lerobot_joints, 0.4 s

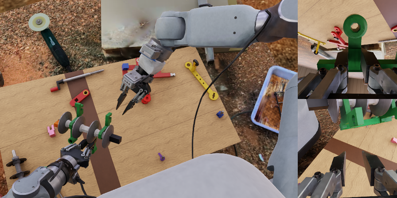R joints 26 53 -93 84 58 19 -58, 365 3 367, -41 71 -57, 87 50 0, 26. L joints -25 -11 110 -132 107 -3 17, 314 124 319, 47 -54 -70, 63 76 -16, 16. Camera 101 9 1213, 30 -11 -95, -35 -94 0
{"right_j1.pos": 26.0, "right_j2.pos": 53.3, "right_j3.pos": -92.5, "right_j4.pos": 83.5, "right_j5.pos": 57.5, "right_j6.pos": 19.2, "right_j7.pos": -57.9, "right_grip.pos": 26, "left_j1.pos": -24.6, "left_j2.pos": -11.1, "left_j3.pos": 110.1, "left_j4.pos": -132.0, "left_j5.pos": 106.9, "left_j6.pos": -3.0, "left_j7.pos": 17.4, "left_grip.pos": 16}

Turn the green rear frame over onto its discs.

{"right_j1.pos": 26.0, "right_j2.pos": 53.4, "right_j3.pos": -92.3, "right_j4.pos": 83.7, "right_j5.pos": 57.5, "right_j6.pos": 19.1, "right_j7.pos": -57.8, "right_grip.pos": 26, "left_j1.pos": -20.5, "left_j2.pos": -18.4, "left_j3.pos": 111.2, "left_j4.pos": -113.5, "left_j5.pos": 122.9, "left_j6.pos": 22.2, "left_j7.pos": 1.5, "left_grip.pos": 0}
